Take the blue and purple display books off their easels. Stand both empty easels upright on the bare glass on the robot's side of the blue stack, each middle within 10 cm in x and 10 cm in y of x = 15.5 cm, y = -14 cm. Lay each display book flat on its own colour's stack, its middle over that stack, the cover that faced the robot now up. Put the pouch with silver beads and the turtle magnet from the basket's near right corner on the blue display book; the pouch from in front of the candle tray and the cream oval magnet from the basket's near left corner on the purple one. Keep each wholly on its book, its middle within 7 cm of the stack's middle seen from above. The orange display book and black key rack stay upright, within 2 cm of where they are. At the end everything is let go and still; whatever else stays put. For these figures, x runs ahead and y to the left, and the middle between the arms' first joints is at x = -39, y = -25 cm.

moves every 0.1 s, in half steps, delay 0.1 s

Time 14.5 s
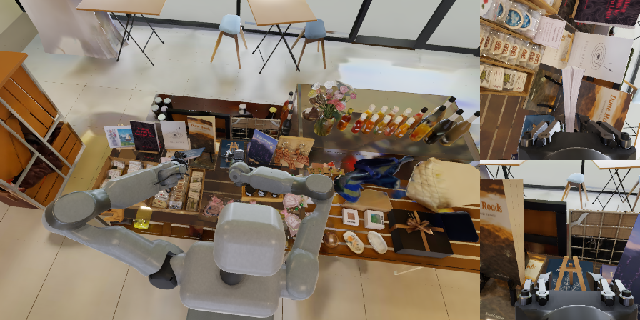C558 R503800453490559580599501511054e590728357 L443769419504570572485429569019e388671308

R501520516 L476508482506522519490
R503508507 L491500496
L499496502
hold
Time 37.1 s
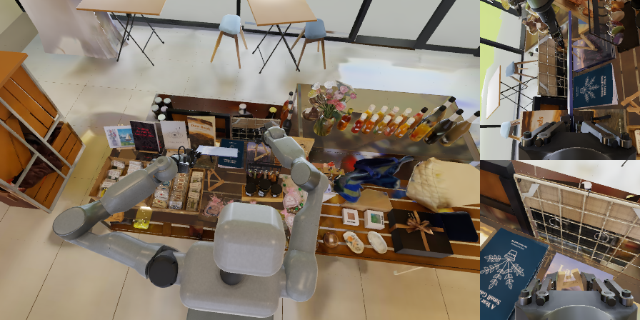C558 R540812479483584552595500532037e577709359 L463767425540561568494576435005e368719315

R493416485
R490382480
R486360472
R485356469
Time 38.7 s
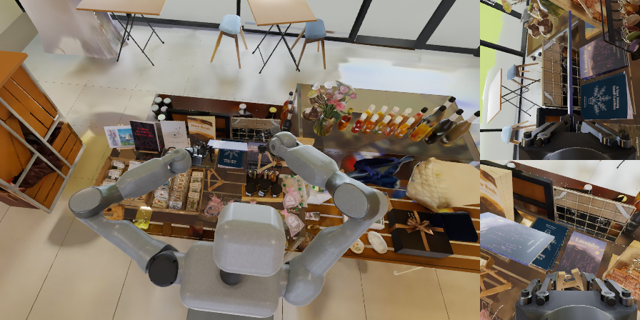C558 R540760426484584551595499530037e595661314 L478770438541561568493576436005e379713334

R580504403502508504490 L579540589e590482595
R579502409503508502490 L572550584
R555498434 L552578572
R536494457e518498441 L541596562
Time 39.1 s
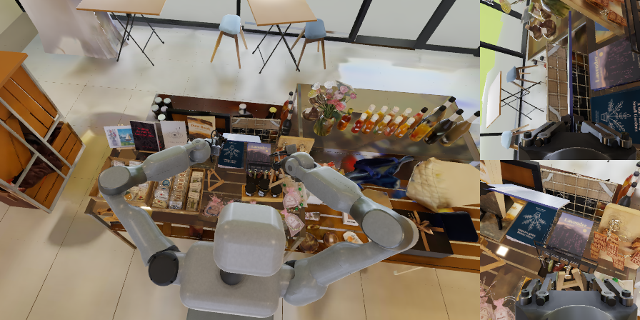C558 R555763407486584552597500526037e608662297 L495777455541560568493577436005e396712352

R517492483e492486467 L527618552
R508492496 L520628547
R502492504 L519630541
R500492503 L522624538
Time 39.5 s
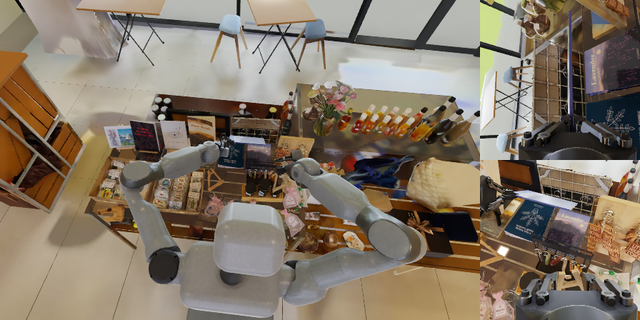C558 R558763403486584552597500525037e609661291 L503799465541560568494576436005e409722362

R500492503e475480494 L540594519
R500492503e470476493 L555570503
R503494502 L556540491e550512519
L545524488e539500514
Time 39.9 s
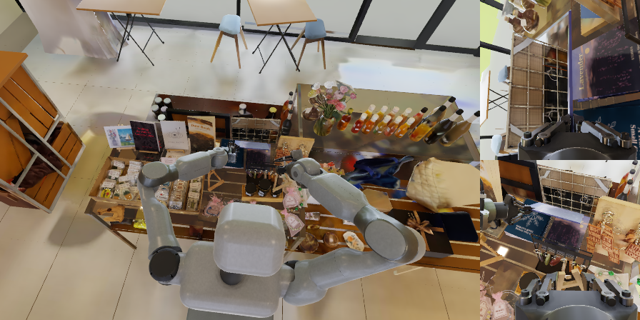C558 R558763403486584553597500526037e607659290 L513815468541561568494576436005e420731368

L516512495
Re484490498 L500504500
Re486490499 L494504501
L494504501
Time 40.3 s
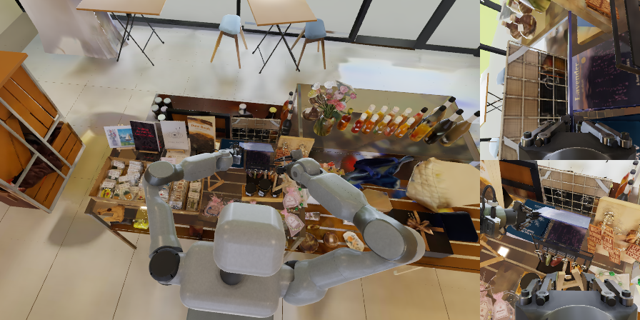C558 R558762403486584553597500526037e606658290 L517817467541561568494576436005e424731369

L494504501
L496504499
L496502499
hold
hold
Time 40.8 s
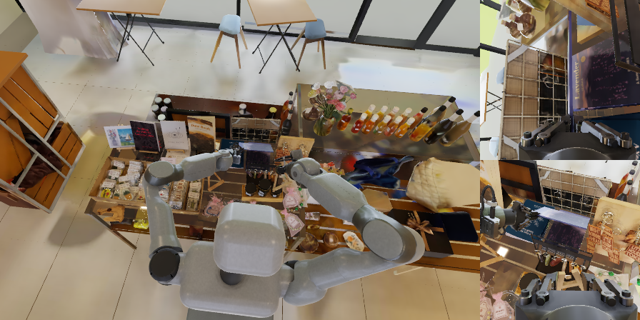C558 R558762403486584553597500526037e605657290 L517817467541561568493576435005e424731369

hold
L505516496500500500507
L513530492
L517548483
L520554475
L510560470
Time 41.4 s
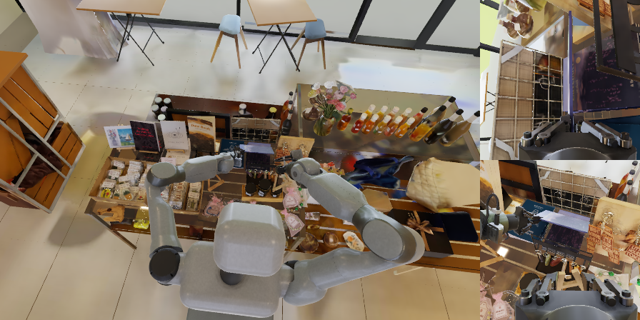C558 R558762403486584553597500526037e605657290 L519822466541561568494577436005e426734369

L503564462e510512503
L499574457e513510502
L497582456495502504507
L496574465493502503507
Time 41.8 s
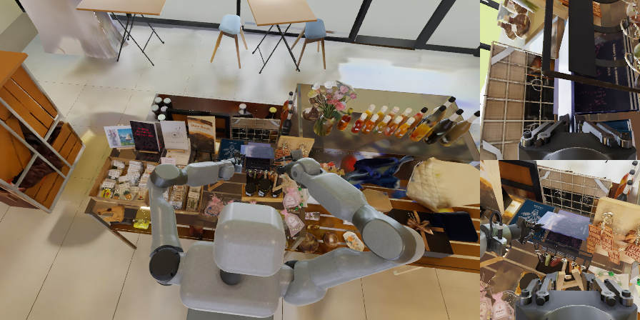C558 R558762403486584553597500526037e605657290 L520829463541558571495579439010e428737370

L495570466492502504500
L494548474493500503514e515500503
L493536475495500504511e514488505
L486518468498502503507
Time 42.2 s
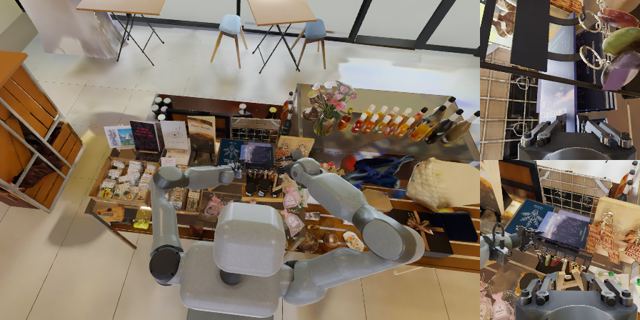C558 R558762403486584553597500526037e605657290 L518839458541560569495577436020e429739370

L485498467
L481502459
L479506458e482478497
L490504473e494480501
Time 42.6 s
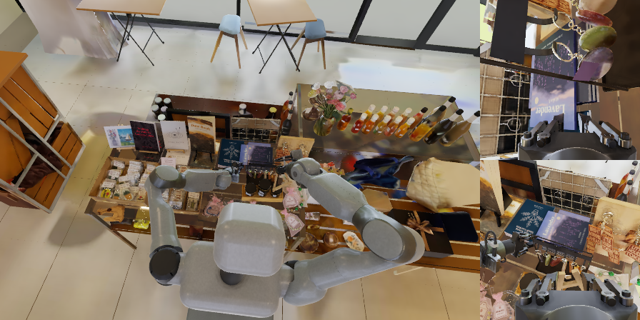C558 R558762403486584553597500526037e605657290 L515840452541560569495577436024e426737369

L497504488
L500504497
L500504497
L500504497
L500504497
L500502497
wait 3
L496476499
L493450500
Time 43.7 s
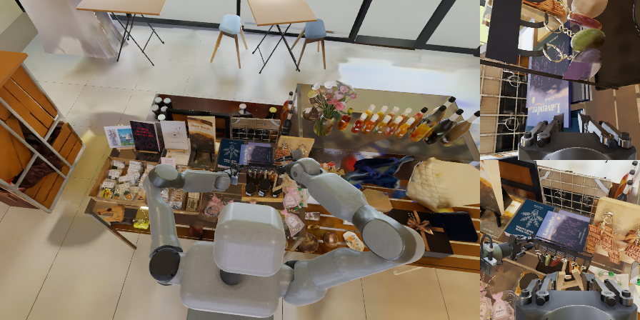C558 R558762403486584553597500526037e605657290 L514839449541561568494576436024e424734369

R475502511500496500490 L489408502
R449502520500490500490e464486536 L487382498
R407508534498480499490e449484564 L471378486500512510500
R383510541498472499490 L455390470498526520500e455374463
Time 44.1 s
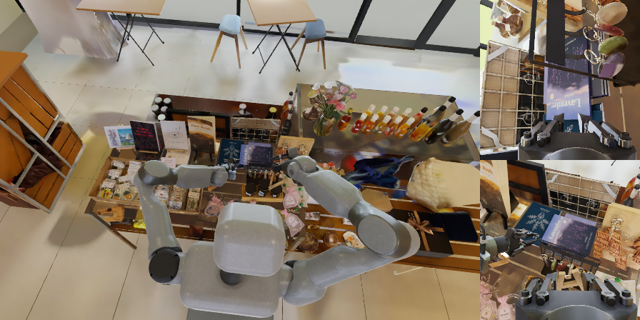C558 R551762406483583553595501530037e601656294 L510822449540562567491576435024e418722366

R370516547498470499490 L429404458497534528500e452370448
R372522548498470499490 L415412451497538532500
R374538547498480499490 L409432441497538535500
R377550547498494499490 L413442437497540535500
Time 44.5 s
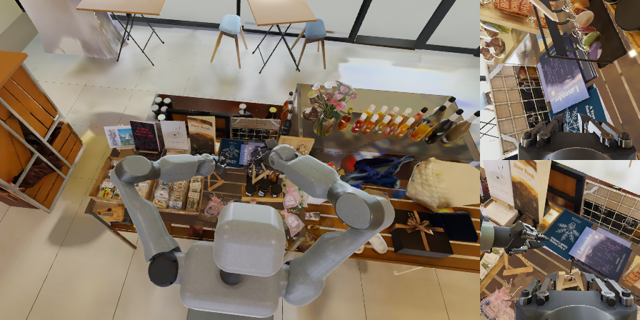C558 R526763416473583549588501547037e590656311 L496805440542572555461569439024e408699356

R378562545 L412466424496542536500
R377566544e445560611 L410480420496544539500
R399582538e472580610 L410498410493544540500
R411596524 L410504410495544538500e466468441
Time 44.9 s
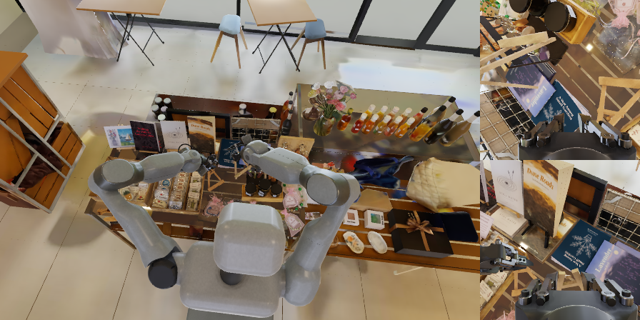C558 R504773426474583549588499548037e576663329 L478799424536585539427552455024e401684343

R452622512 L409508407495544538500e465476443
R478636504e507600579 L413510405495544538500
R501648496e531616577 L423524412495544538500
R502646494 L429540417494542535500
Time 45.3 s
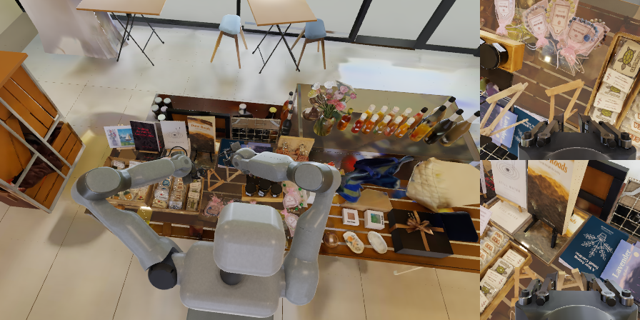C558 R495795430474583549587498549037e573678345 L460801406521594527405526481024e396679333

R505614494 L441566425494532528517
R506584495e521578532 L452582433495524521517
R500554497e528568523 L461600437495520516524e489542532
R501544496 L468606442495518516516e494552543
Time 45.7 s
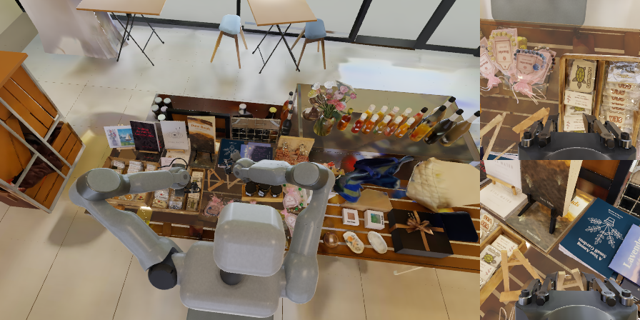C558 R495814430473583548587499549037e576694353 L448814393507597522400507503040e395679333

R502524497 L478580455495512511514
R501510498e519528504 L488552469495508506508
R502506497e519524504 L494522491
R501506496 L499508494
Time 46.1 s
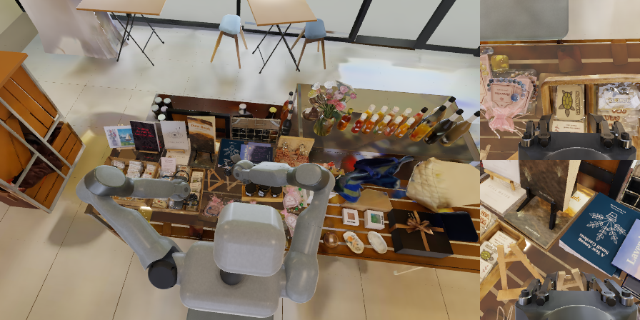C558 R495817430473583548587500549037e579700355 L443828385502598519401500510057e395686339

R502504497
R502506497
R502504497
R502504497
R501504498
R501504498
R501504498
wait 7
R502502497500500500525 L503524507
R502500497500498500525 L505548514500502500500
R501500498500500500522 L504560515
